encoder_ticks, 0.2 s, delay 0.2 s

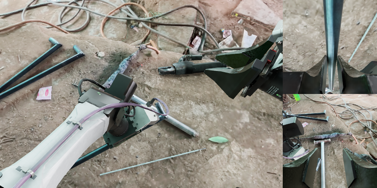R joints -14 60 47 6 -63 1, 311 -153 308, 65 76 -5, 75 -65 -12, 47. L joints -30 92 60 -56 12 38, 210 96 58, -7 -19 -98, -92 -36 14, 19. Camera 87 29 696, 39 -3 -92, -8 -100 0
1884,2725,2583,2113,1328,2055,47,1712,3095,2729,1413,2181,2484,19

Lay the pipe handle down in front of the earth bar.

1884,2725,2583,2113,1328,2055,48,1708,3139,2648,1447,2166,2464,0
